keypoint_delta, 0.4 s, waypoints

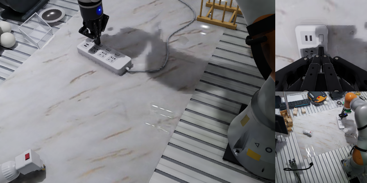R -177 697 876, 0 100 0, 63 0 78, 0. Camera 743, -3 74 67, 100 4 0

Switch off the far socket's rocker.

R502494500503500503497500496
